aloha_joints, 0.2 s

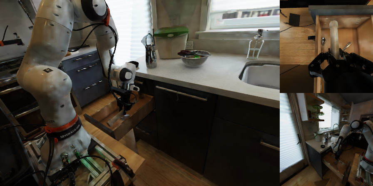R joints 5 35 5 -132 2 141 8, 361 86 -219, -45 0 -89, 1 100 -1, 37. Camera -100 -567 370, 62 61 -50, 64 -76 -13
[0.089, 0.604, 0.093, -2.311, 0.036, 2.457, 0.145, 0.43]

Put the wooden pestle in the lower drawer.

[0.091, 0.646, 0.090, -2.295, 0.033, 2.484, 0.143, 0.00]
